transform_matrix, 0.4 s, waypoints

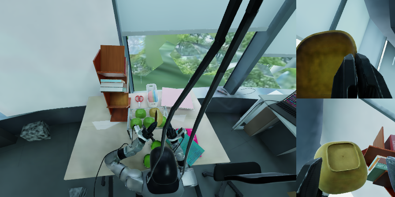R 273 -63 357, 55 32 77, 83 -16 -53, 69. L 246 12 416, 46 -64 61, -89 -31 34, 1. Camera -115 66 1021, 67 -3 -74, -6 -100 -1
right matrix: 0.044 0.831 0.555 0.273 -0.934 -0.163 0.318 -0.063 0.355 -0.532 0.769 0.357; gripper: 0.069
left matrix: 0.030 -0.888 0.459 0.246 0.699 -0.310 -0.645 0.012 0.714 0.340 0.611 0.416; gripper: 0.001

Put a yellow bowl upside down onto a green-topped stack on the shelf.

right matrix: 0.128 0.862 0.491 0.271 -0.966 -0.004 0.260 -0.055 0.226 -0.507 0.832 0.364
left matrix: 0.051 -0.810 0.585 0.254 0.768 -0.343 -0.541 0.009 0.639 0.476 0.604 0.425; gripper: 0.000
